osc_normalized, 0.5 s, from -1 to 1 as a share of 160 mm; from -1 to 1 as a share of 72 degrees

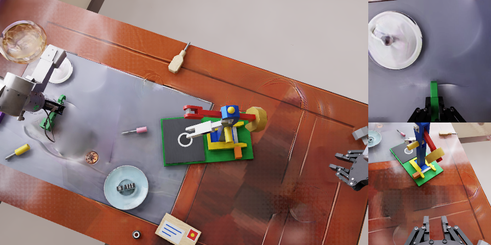R 450 -288 211, 19 69 -70, 98 -20 7, 20. L 396 438 13, 26 -1 -97, -6 -100 0, 12. Camera 149 -37 1093, 29 11 -95, 35 -94 0

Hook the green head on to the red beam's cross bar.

[-0.053, 0.277, 0.044, 0.035, 0.069, -0.064, -0.19, 0.011, -0.048, 0.214, -0.011, -0.013, -0.009, 1.00]
